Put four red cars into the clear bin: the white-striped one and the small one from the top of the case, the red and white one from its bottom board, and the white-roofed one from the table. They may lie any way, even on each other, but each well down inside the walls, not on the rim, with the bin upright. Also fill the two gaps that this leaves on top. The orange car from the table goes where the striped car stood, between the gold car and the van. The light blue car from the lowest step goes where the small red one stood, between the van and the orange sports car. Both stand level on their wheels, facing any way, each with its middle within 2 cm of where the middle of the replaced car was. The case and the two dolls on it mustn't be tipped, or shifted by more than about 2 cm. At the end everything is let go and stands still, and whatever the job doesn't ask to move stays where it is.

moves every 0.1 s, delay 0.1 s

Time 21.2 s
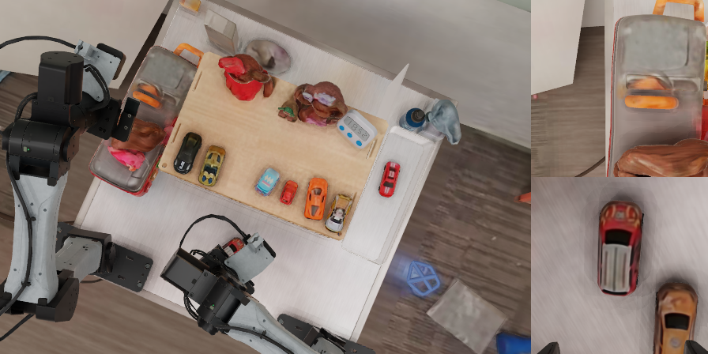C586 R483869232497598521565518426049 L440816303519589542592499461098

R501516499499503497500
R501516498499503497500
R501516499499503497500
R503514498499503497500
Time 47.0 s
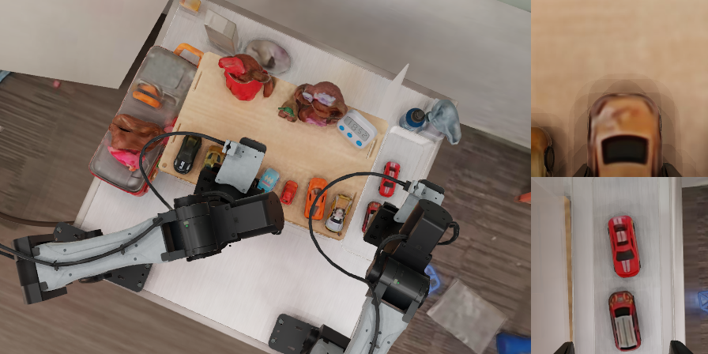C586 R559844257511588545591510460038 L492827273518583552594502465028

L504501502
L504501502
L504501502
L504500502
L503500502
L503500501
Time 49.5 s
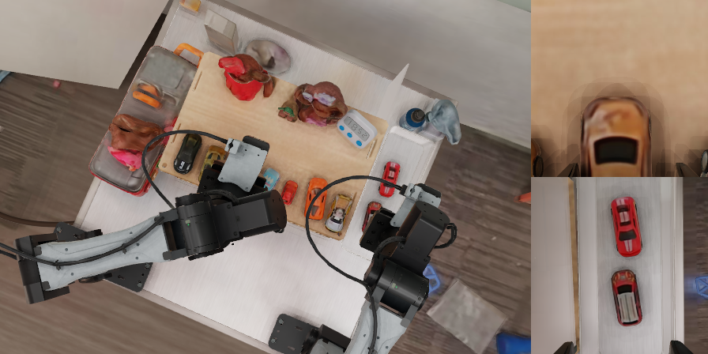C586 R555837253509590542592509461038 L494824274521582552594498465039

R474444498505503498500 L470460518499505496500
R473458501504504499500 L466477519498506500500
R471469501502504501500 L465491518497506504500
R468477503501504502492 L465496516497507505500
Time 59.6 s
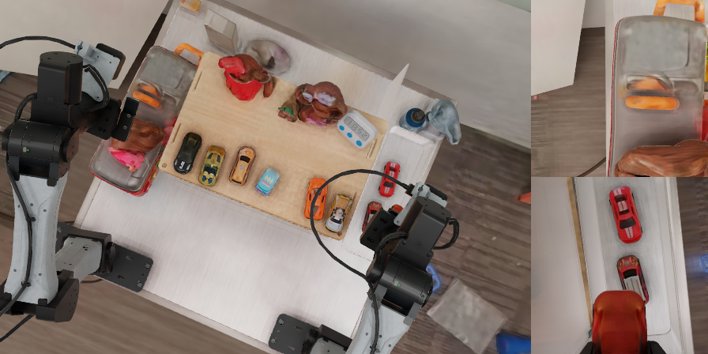C586 R556836252508593536586511451020 L440816303519589542592499461097

R499523500500494504490
R499529503500494504490
R499538501498494505490
R498528500498495505490
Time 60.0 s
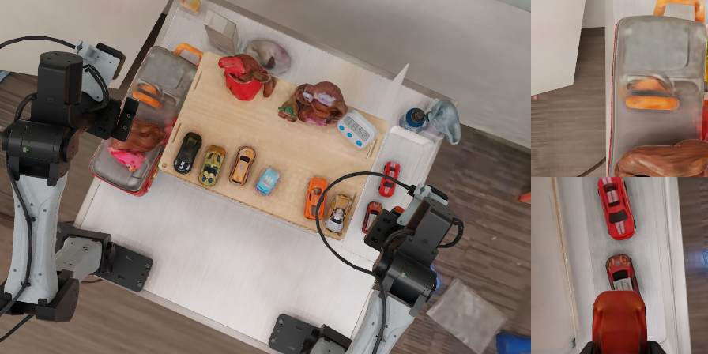C586 R558847252506594534587512452020 L440816303519589542592499461097

R494528502498494503490
R492531506499493502490
R489539505497493502490
R489530503497493502490
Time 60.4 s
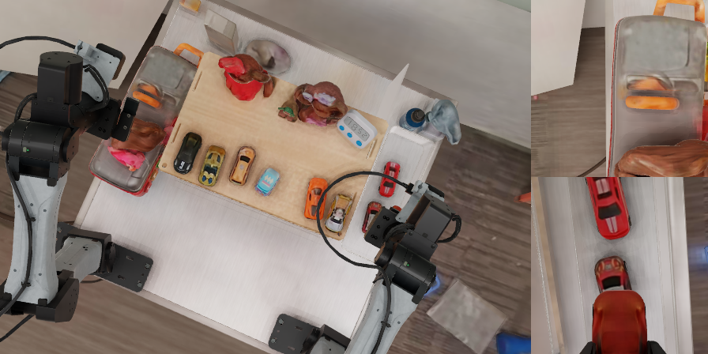C586 R559858253504595531588512454020 L440816303519589542592499461097

R491529504498494501490
R493529507499495500490
R492533505498495500490
R492524502498496501490
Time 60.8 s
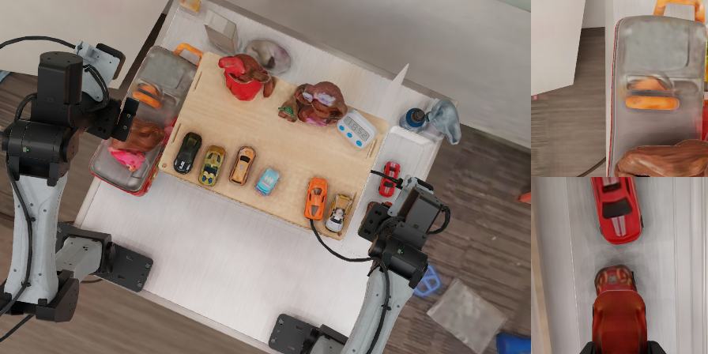C586 R557869255503595530590511457020 L440816303519589542592499461097

R494519502499497501490
R496516504
R495517502
R494515501499498502490
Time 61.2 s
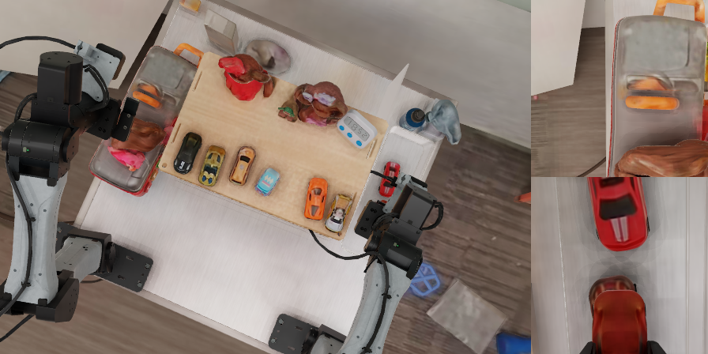C586 R557876255503596529590510458020 L440816303519589542592499461097

R494511502
R495509503
R495509503
R495509502
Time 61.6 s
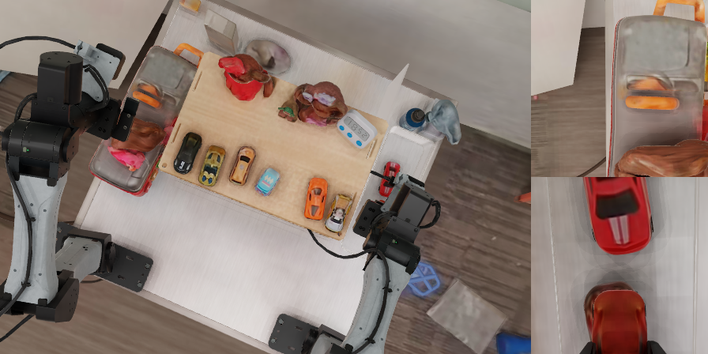C586 R556880256503596528590510458020 L440816303519589542592499461097

R495509502
R495506502
R495504501
R495501501
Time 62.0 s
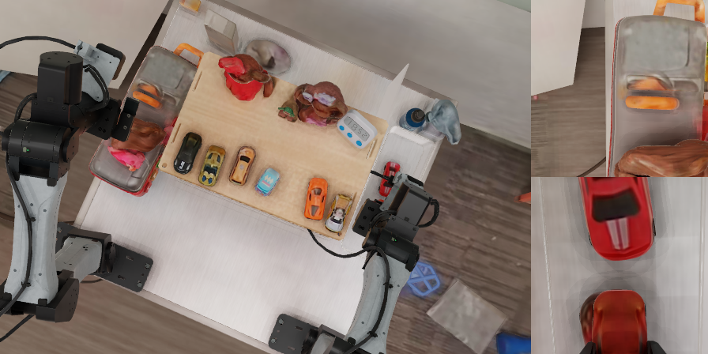C586 R556883256503596528590510458020 L440816303519589542592499461097

R495501501
R495500502
R495500502
R496500502
R497500501
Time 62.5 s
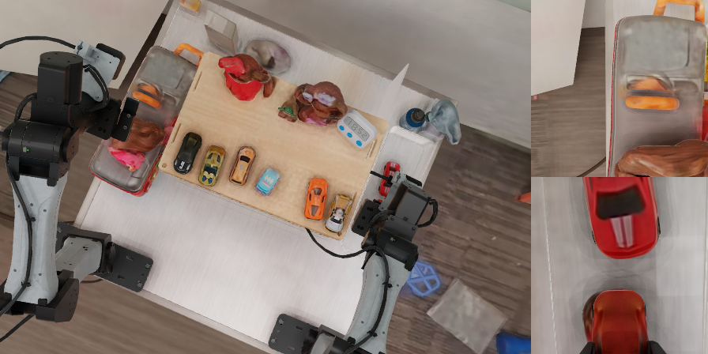C586 R556883256502596528591510459020 L440816303519589542592499461097

R498500501
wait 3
R499500501501499501514
R499500501501499500510
R500500500500500500508
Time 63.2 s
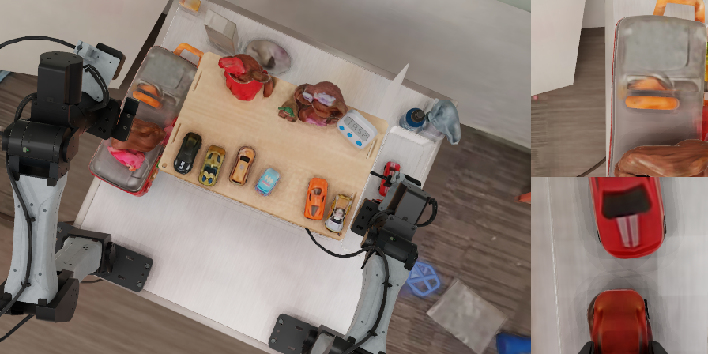C586 R555883256502596528591510459025 L440816303519589542592499461097

hold
hold
hold
hold
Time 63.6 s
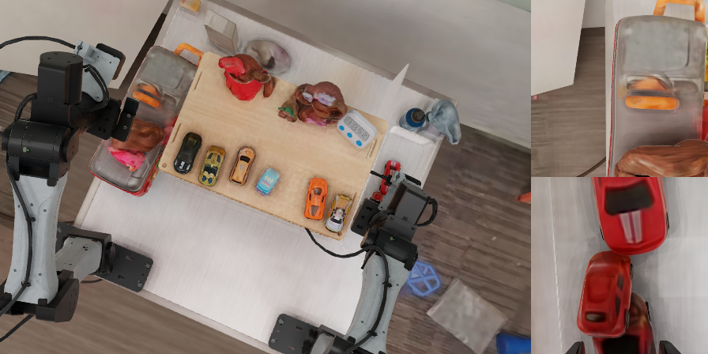C586 R555883256501596528591511459030 L440816303519589542592499461097

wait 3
R500479496
R500458493
R508435494507501496500
R517422499516503492500
R514425485517503490500
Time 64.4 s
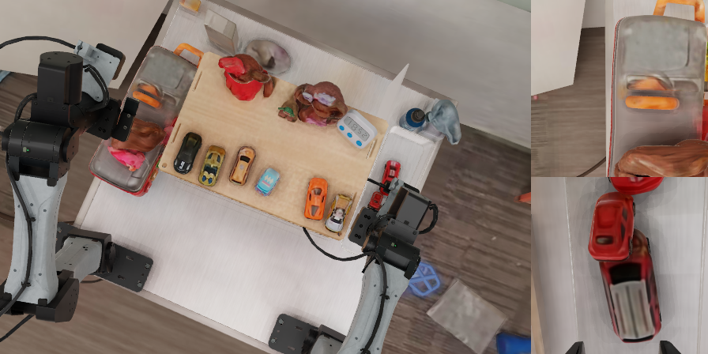C586 R553873250499597523590511458030 L440816303519589542592499461097

R509432473515502489500
R498438466514501487500
R491440465514500486500
R482453472514497486500
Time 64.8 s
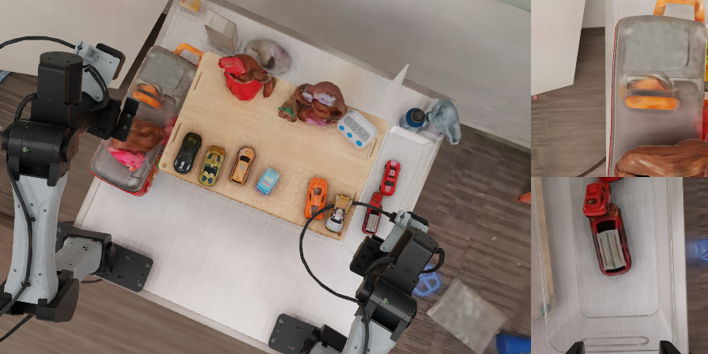C586 R552854239508593535589509456030 L440816303519589542592499461097

R478464480513495487500
R472474483511495489500
R484483489507499492500
R484491496508500494500
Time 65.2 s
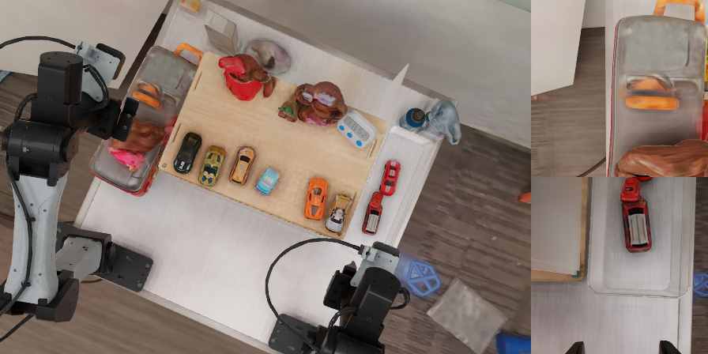C586 R542844232513586549594504467030 L440816303519589542592499461097

R478498501508497495500
R475500501509497496500
R478505505510500498530
R478507509512502498530
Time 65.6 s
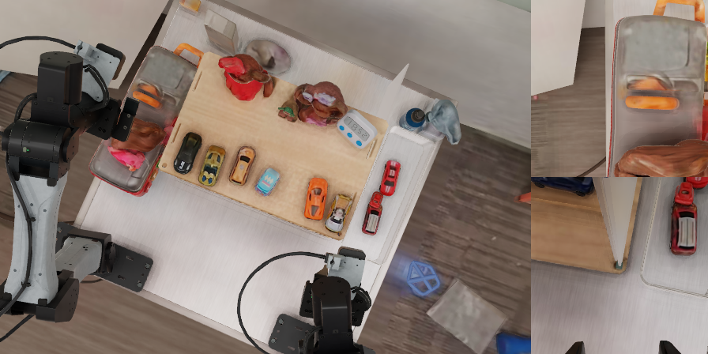C586 R530844231508583555599502483037 L440816303519589542592499461097

R476508510513501499515
R477509511513503499500
R478509513514504499500
R476512514513504499500
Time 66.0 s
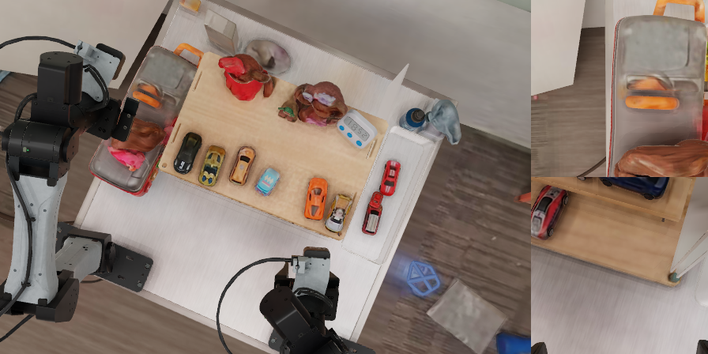C586 R518849233501578562600503496059 L440816303519589542592499461097

R486507512511506499500
R487510512510506499500
R483513515510505499500
R479518514509504498500
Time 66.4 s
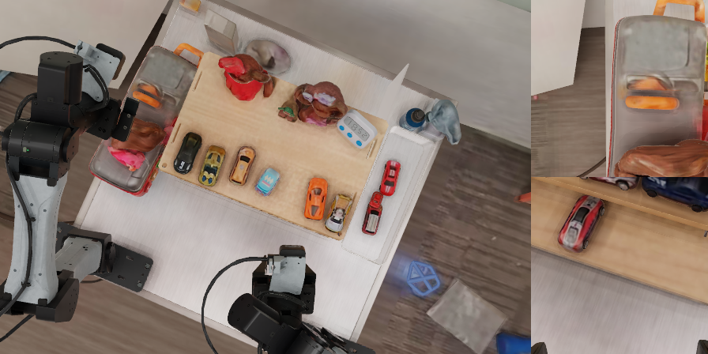C586 R509855236499573568600503498059 L440816303519589542592499461097

R487514511508504497500
R492510513507505498500
R494506516507505500500
R494507516506504499500
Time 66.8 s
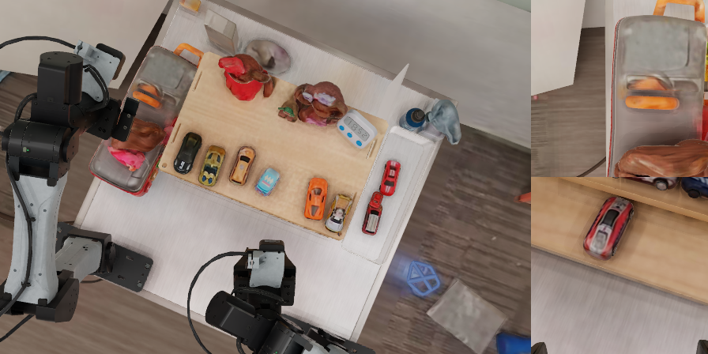C586 R501861239500571571600502498059 L440816303519589542592499461097

R498506513505504498500
R500504511504504497500
R501503511504503497500
R501501511505503498500
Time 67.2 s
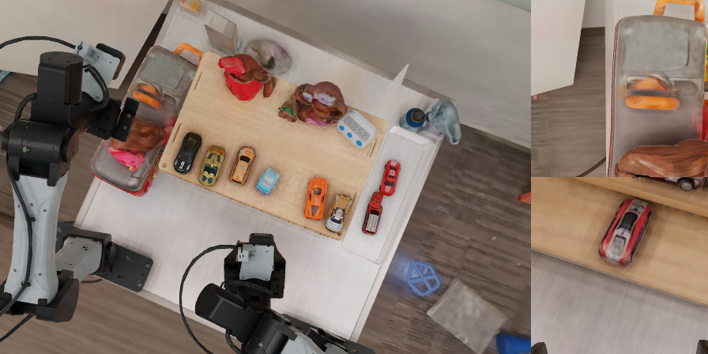C586 R498865242501570571600501497059 L440816303519589542592499461097

R503501510505503498500
R503501510504503497500
R503501510504503497500
R504499509504503497500
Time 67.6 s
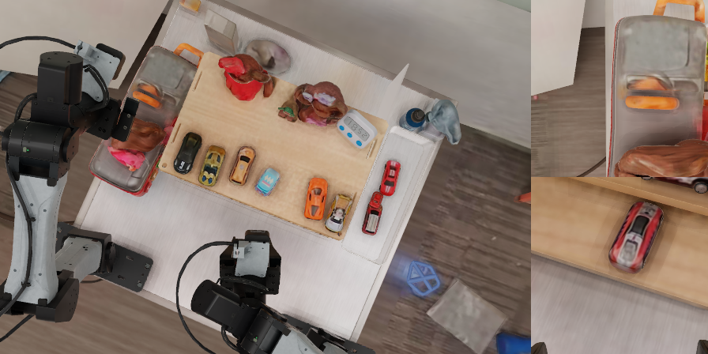C586 R496867243501569572600501497059 L440816303519589542592499461097

R506497507504503497500
R507496507504503498500
R507495506504503498500
R507495506504503498500
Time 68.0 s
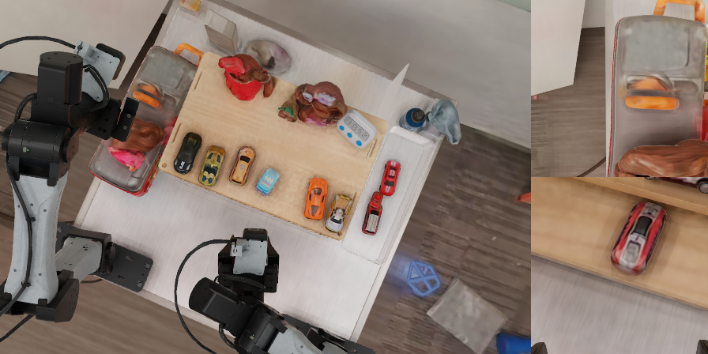C586 R495868244502569572600501497059 L440816303519589542592499461097

R507495506504503498500
R505496505503502498500
R503497503
R502499502
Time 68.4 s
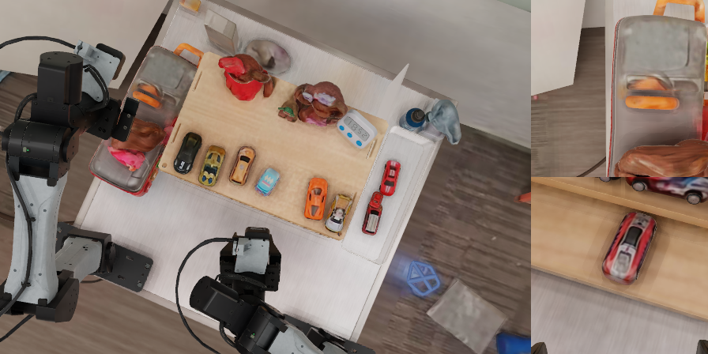C586 R497867245504567574600499495059 L440816303519589542592499461097

hold
hold
hold
hold
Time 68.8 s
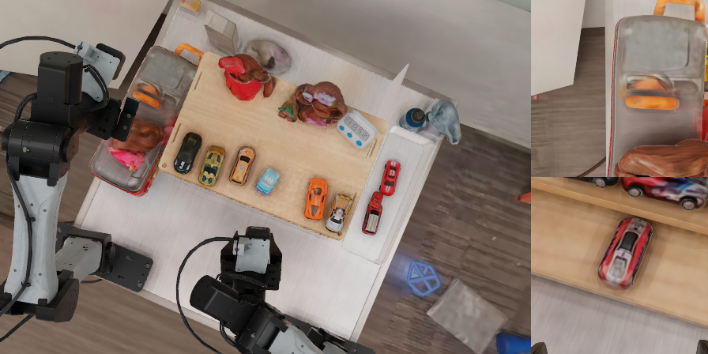C586 R497867246505567574600498494059 L440816303519589542592499461097

R499510507497507502500
R498521514494514502500
R497528521492520503500
R493525526492523507500
R490514535494524511500
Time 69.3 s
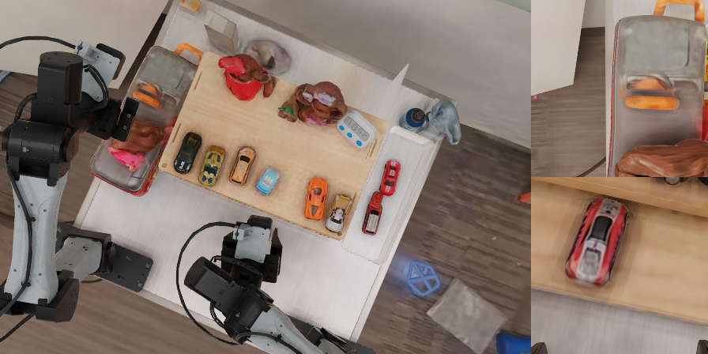C586 R499876250520571567598491481059 L440816303519589542592499461097

R490509536495522511500
R490505530497517510500
R492507522499510508500
R494510516499505507500
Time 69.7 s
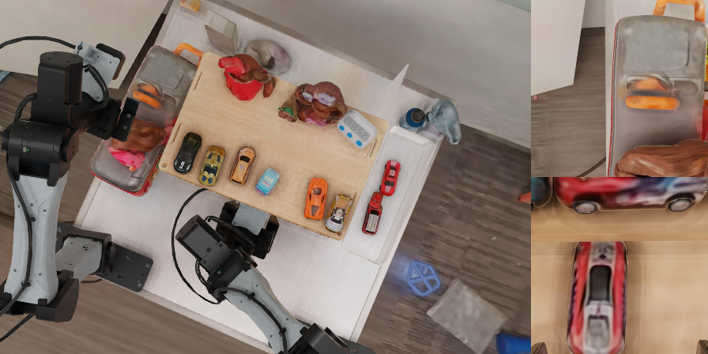C586 R499880260530576558592494460059 L440816303519589542592499461097

R495510513499502505500
R495509510499500504500
R496509508499499503500
R497509506
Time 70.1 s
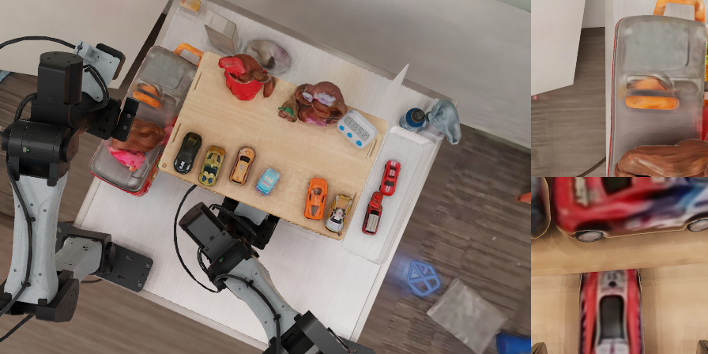C586 R499883264529576558590499457059 L440816303519589542592499461097

R499510502497499500500
R500511501496499500500
R500511502497499501500
R499511502497499501500
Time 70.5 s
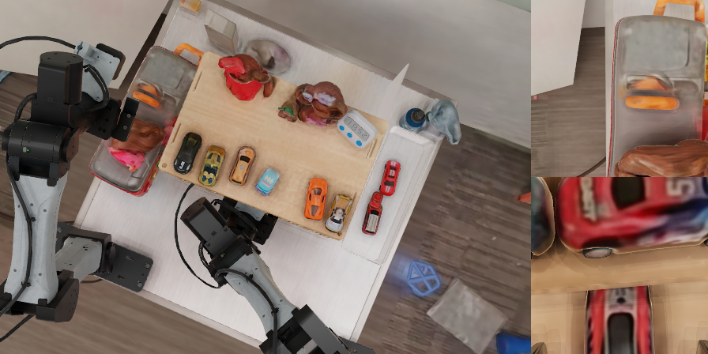C586 R500884267529576559590500456059 L440816303519589542592499461097

R499510500497498501500
R499510499497498500500
R498508498497499500500
R498507498497499500500
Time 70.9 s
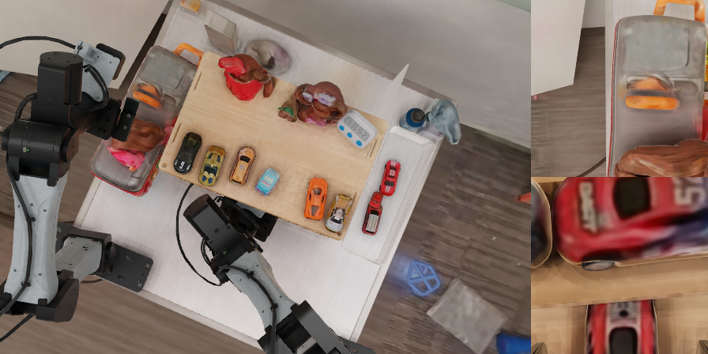C586 R500885268529576559590500457059 L440816303519589542592499461097

R498505498497499501500
R497504498
R497504498
R497504498
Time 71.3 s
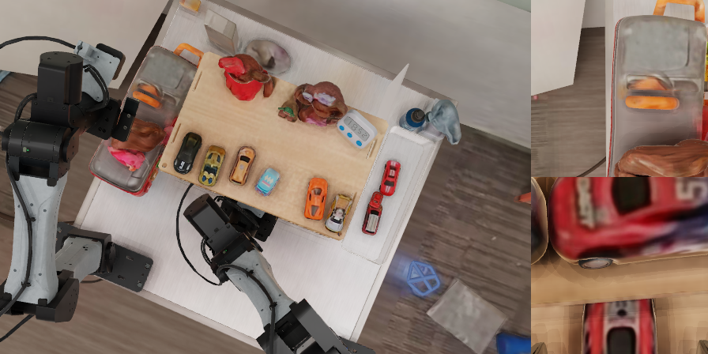C586 R500886267529576558590499457059 L440816303519589542592499461097

R498504498
R498503499
hold
hold
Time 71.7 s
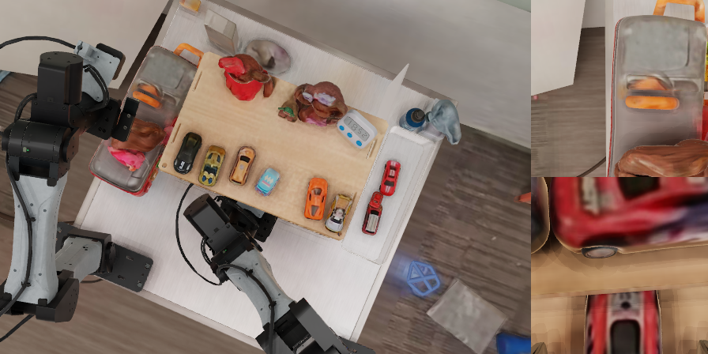C586 R500887267528577557591499457059 L440816303519589542592499461097

hold
hold
hold
R500499501500500500460
R500499501501500500460
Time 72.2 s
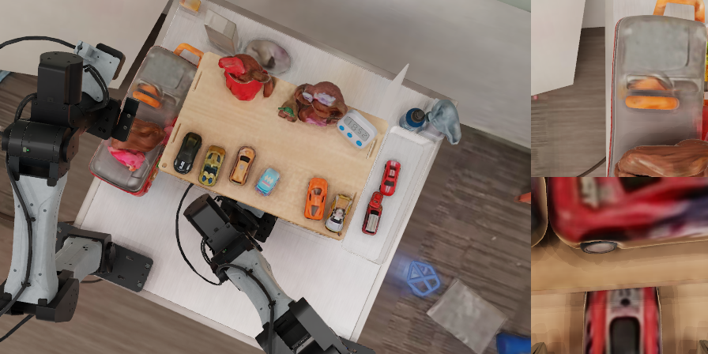C586 R500887267527578557591499458049 L440816303519589542592499461097

R500499501501500500461
R500499501501500500472
R500499501501500500472
R500499501501500500472
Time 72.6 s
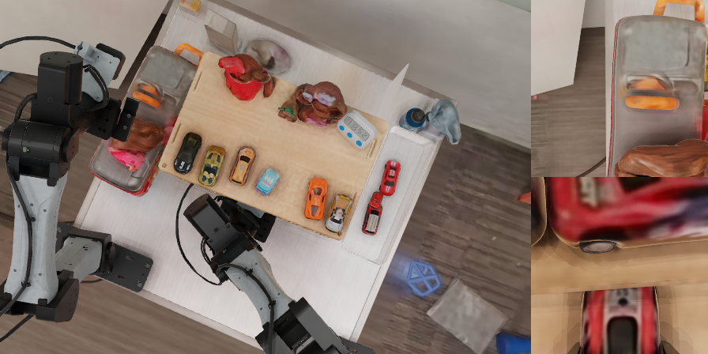C586 R500887267527578557591499458029 L440816303519589542592499461097

hold
hold
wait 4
R495497487
R490496473
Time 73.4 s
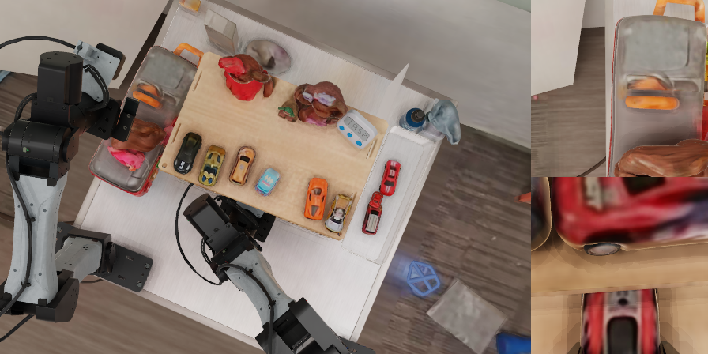C586 R500887267527578557591499458029 L440816303519589542592499461097

R490490462499500502490
R491484459499500505490
R493479461499501507490
R493484473500501507490
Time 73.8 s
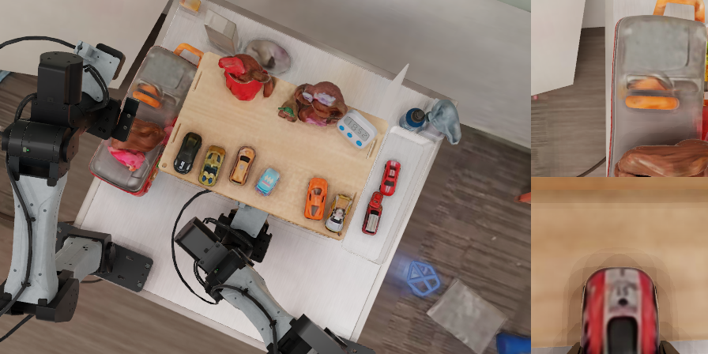C586 R498884255528579555592495461029 L440816303519589542592499461097

R501477468499501508490
R510469458497500507490
R516458454497499509490
R518455459498500511490
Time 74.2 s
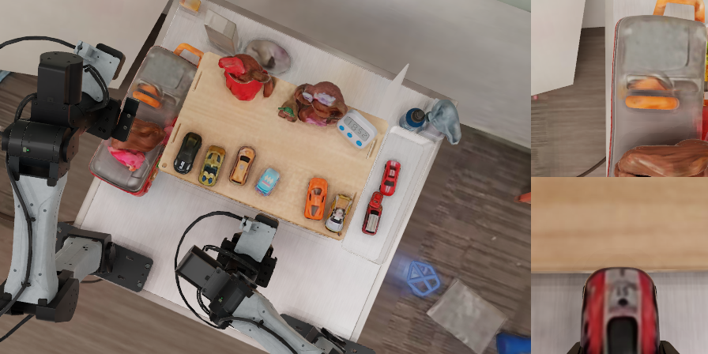C586 R500875244525581553593495464029 L440816303519589542592499461097

R525455465497501511490
R527453471498501511490
R530450479498502512490
R535452485497503510490
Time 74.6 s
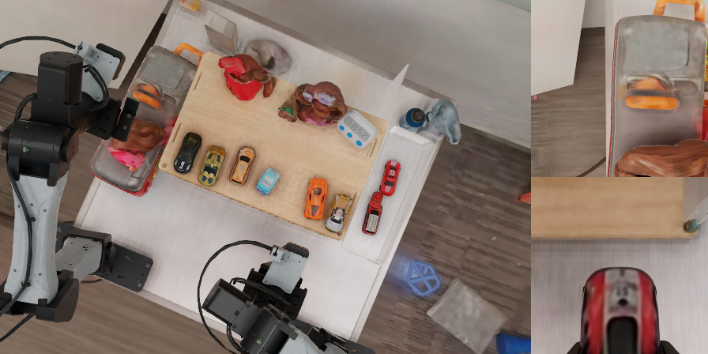C586 R512860232521584550593499463028 L440816303519589542592499461097

R542455491496504507490
R545458495494503504490
R540467500494499502490
R532475504493494501490
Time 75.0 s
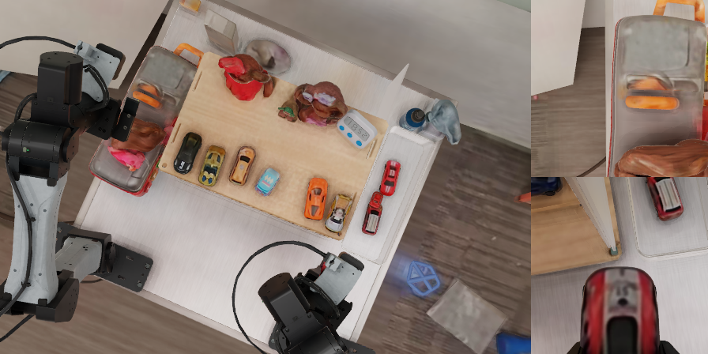C586 R530845230523586546585505447028 L440816303519589542592499461097

R525481507494490501490
R521485517496489502490
R520491525497488504490
R520494529498488505490
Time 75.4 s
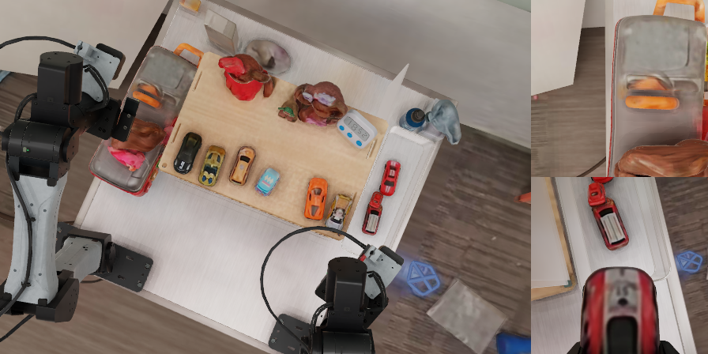C586 R544839232526588539581501442028 L440816303519589542592499461097

R509494522499488504490
R508496525501489505490
R511499530502491506490
R518500535503493506490
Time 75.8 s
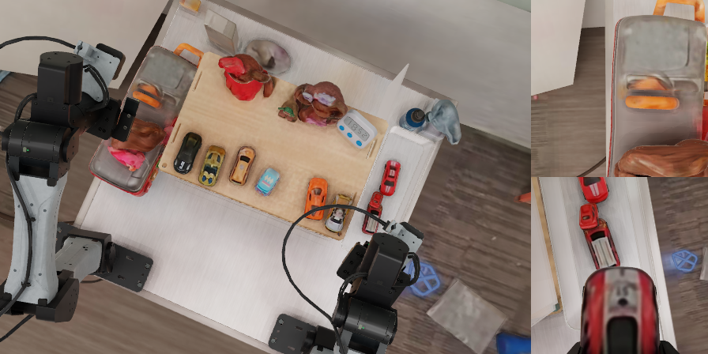C586 R552841240523591536584500446028 L440816303519589542592499461097

R509500527503493505490
R507503527503493506490
R509503531504493506490
R514508537503493506490
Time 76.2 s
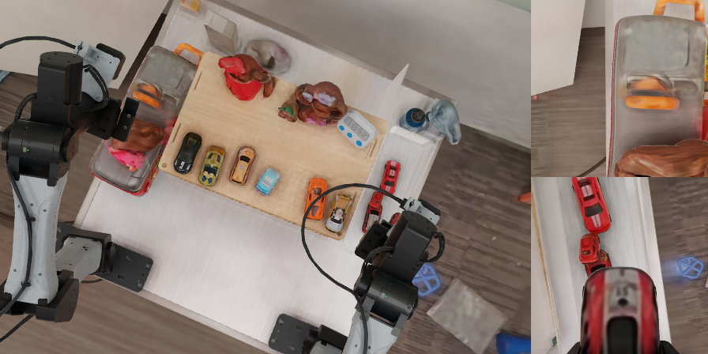C586 R558844248518592535586503449028 L440816303519589542592499461097

R507505528503494506490
R504506528503494505490
R504508533504494505490
R506515538503494506490
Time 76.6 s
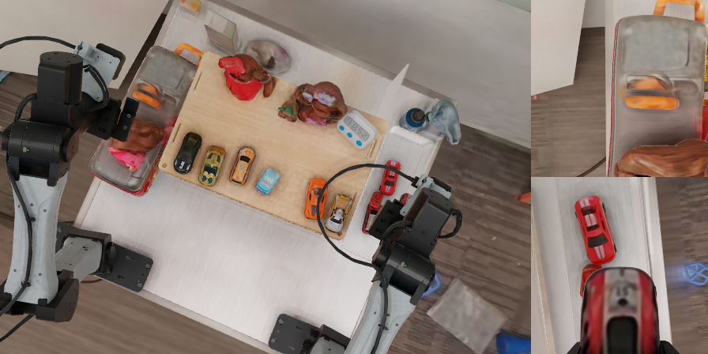C586 R563850257514593535587505452028 L440816303519589542592499461097

R501512527502495506490
R497513525502495505490
R496516528503494504490
R494525530501494504490
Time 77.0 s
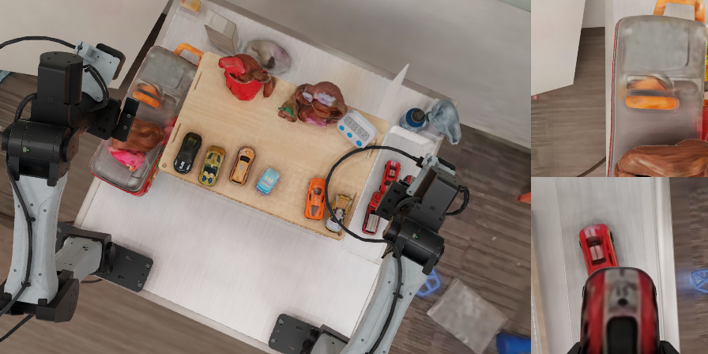C586 R566857265510593534589507454028 L440816303519589542592499461097

R491520521500494505490
R488525516500495505490
R489528514501496504490
R486535510499496505490
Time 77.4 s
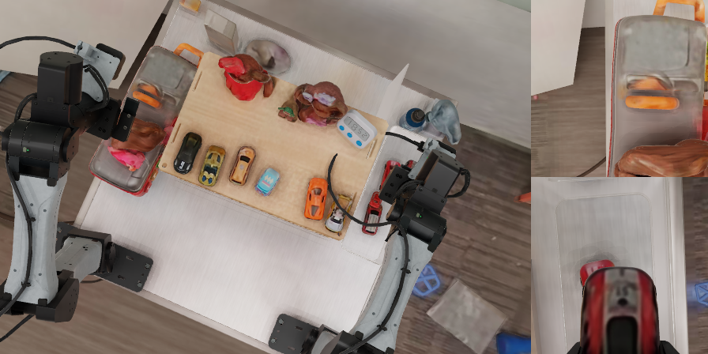C586 R568864272510593535590507456028 L440816303519589542592499461097

R484530503497496506490
R486524503499497505490
R488520505500497504490
R487521504500497504490
